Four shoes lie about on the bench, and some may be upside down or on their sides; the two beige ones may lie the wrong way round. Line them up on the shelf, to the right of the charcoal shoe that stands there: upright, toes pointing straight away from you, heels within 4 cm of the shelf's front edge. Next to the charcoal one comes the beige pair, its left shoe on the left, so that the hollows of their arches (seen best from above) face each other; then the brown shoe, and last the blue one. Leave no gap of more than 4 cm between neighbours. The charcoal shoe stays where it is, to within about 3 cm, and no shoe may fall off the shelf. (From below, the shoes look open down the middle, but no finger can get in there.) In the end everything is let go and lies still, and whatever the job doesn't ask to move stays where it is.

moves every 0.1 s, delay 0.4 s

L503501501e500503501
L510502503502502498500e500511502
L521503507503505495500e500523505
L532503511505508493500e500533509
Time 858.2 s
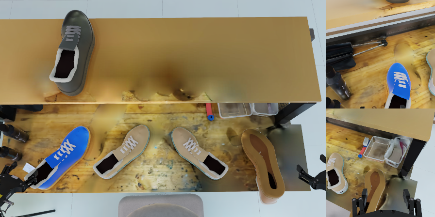C572 R602711278470558576593500537070e603717166 L386743281530559575593501462070e393708158

L542500516507511492500e500541514
L551496519508513492500e501546520
L557491521510515492500e501549526
L562485522511517492500e501549532
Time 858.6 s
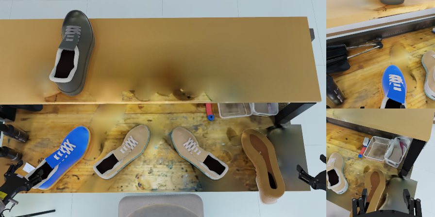C572 R602711278470558576593500537070e603717166 L391744282536556574591498458070e393713160

L563481520511517493500e501546537
L562476517511518496500e502541540
L557475512511517497500e502535541
L551474509511516498500e502528539
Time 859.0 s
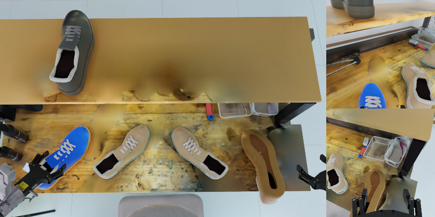C572 R602711278470558576593500537070e603717166 L415742290558542570578493438070e394733170

L542478505509514499500e501522535
L531482503507510500500e501515527
L519489502505506501500e501508517
L508495500502502500500e501504507
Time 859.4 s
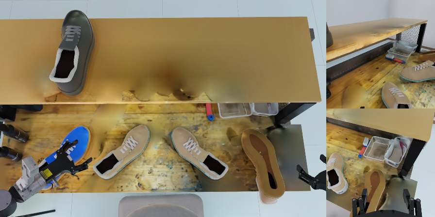C572 R602711278470558576593500537070e603717166 L438734294576529558561499421070e394746184

L502498500
hold
hold
hold
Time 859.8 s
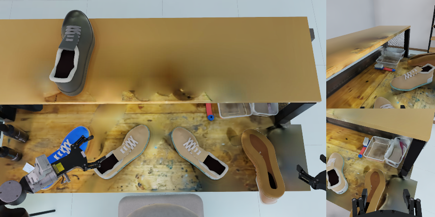C572 R602711278470558576593500537070e603717166 L447729295581526553553505416070e395751192

L502499500e500501501
L504498502501502498500e501503504
L508496504501503496500e502505509
L512494506501504494500e504508514
L517492507502505493500e506510518
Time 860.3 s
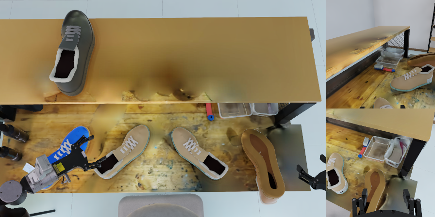C572 R602711278470558576593500537070e603717166 L447729295581526553554505416070e395752193

L522490509502507491500e508512523
L527487509502509490500e509513528
L532484509503511490500e510512533
L537482508503513490500e511511537
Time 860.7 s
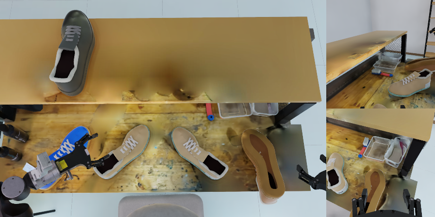C572 R602711278470558576593500537070e603717166 L452727297585519549549502413070e396754198

L542479507504515490500e512510541
L548477505504516490500e513507545
L553476501504518491500e514504548
L557475496504520494500e515500552
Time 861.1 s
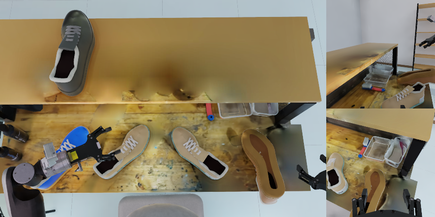C572 R602711278470558576593500537070e603717166 L464721300593506536536499407070e400759210

L560475491505521496500e516495555
L563476485506522498500e517490556
L564480479506523501500e518484557
L564484474506523505500e518478557
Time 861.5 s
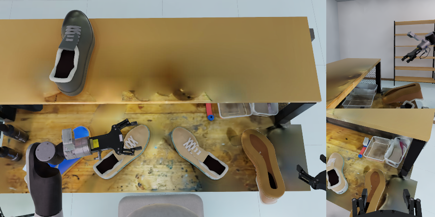C572 R602711278470558576593500537070e603717166 L482714300599494516516499401070e405761226

L563490469507522508500e518472555
L560497466508522510500e518466552
L555506464509521513500e518462549
L549516465510519516500e518457545
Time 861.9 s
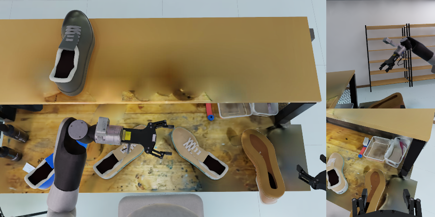C572 R602711278470558576593500537070e603717166 L507706293599493484485506401070e412756247

L542524468511517518500e518454540
L534531473511514520500e517452535
L526537480512511521500e517450530
L518542489513509521500e516449525
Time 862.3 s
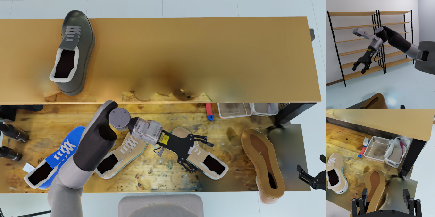C572 R602711278470558576593500537070e603717166 L530707279589511456455511411070e420743267

L511543497513507521500e516449520
L503543506513505521500e515450515
L497541513514503520500e514452511
L492537520513501519500e513455507
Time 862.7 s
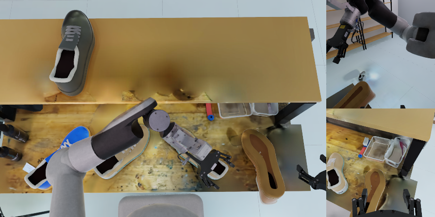C572 R602711278470558576593500537070e603717166 L543722269570545445435508424070e428722281

L488531524513500518500e512459504
L485526527512499516500e511463501
L485520527511498514500e509468499
L485515526510498511500e507473498
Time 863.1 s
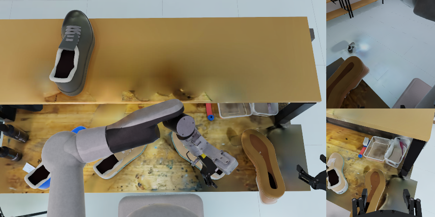C572 R602711278470558576593500537070e603717166 L543737272554569452431503428070e433705286

L487511521508499509500e506479498
L490507516506499507500e505485498
L494504510503499504500e503491499
L497502505e501496499
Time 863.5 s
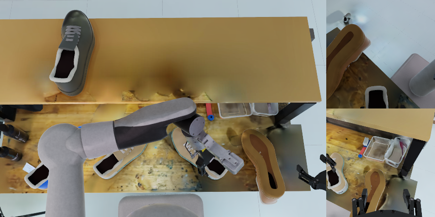C572 R602711278470558576593500537070e603717166 L538747282538586465432501427070e437691287

hold
hold
hold
hold
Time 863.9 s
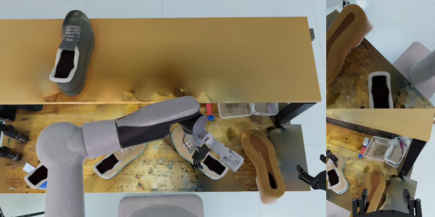C572 R602711278470558576593500537070e603717166 L535750287532590471433500426070e438686286

L500505502
L500511503
L500516503
L499516503e502496499
L499516502e503494499
L498515503
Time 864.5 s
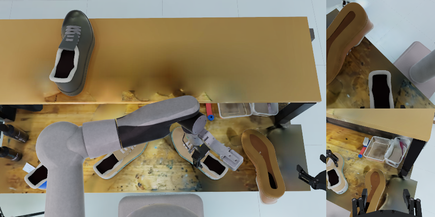C572 R602711278470558576593500537070e603717166 L535752288532590472433500426070e439686286

L500515500
L500516499
L500514499
L500512500e502500500
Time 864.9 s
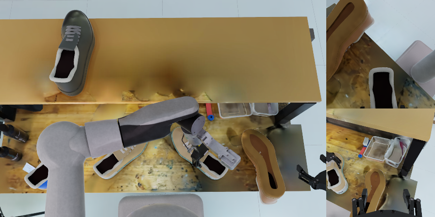C572 R602711278470558576593500537070e603717166 L535757289532590472433500426070e439686286

L500512500e502499500
L499509500
L499505499
L500503499500500500460
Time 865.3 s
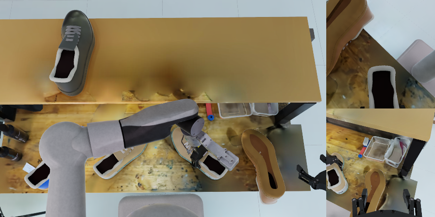C572 R602711278470558576593500537070e603717166 L535762289532590471433500426070e440688286

L500502499500500500460
L499502499500500500460
L499502499500500500460
L500502498500500500460
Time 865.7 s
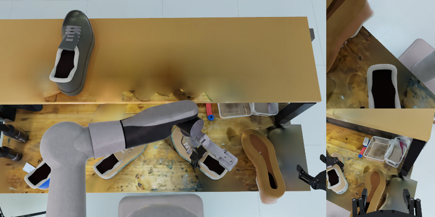C572 R602711278470558576593500537070e603717166 L535765290532591472433501426067e440688286

L500498498
L500495499
L494496501501504502490
L488497505502509503490
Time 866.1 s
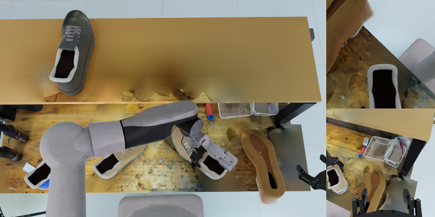C572 R602711278470558576593500537070e603717166 L535765290532591472433501426067e440688286

L488497508503510503490
L488498508504509503490e504484497
L487498508505510503490e504482496
L487498508505509503490
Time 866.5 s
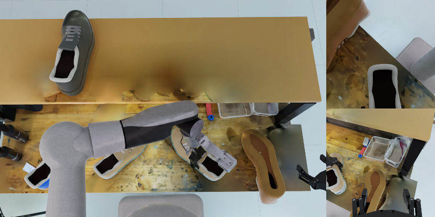C572 R602711278470558576593500537070e603717166 L533765289529591471430500429067e440687286

L487498508506509503490
L487498507506510504490
L489498506505508504490
L489498506506508503490e505483495
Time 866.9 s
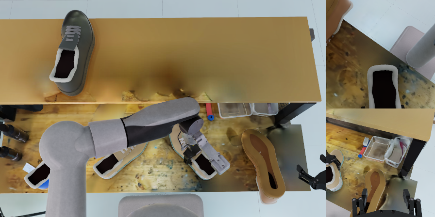C572 R602711278470558576593500537070e603717166 L528765291521594472420500440067e442682285

L487499507508510504490e504479494
L489498506507508504490
L490498506508508503490
L487498507510510504490
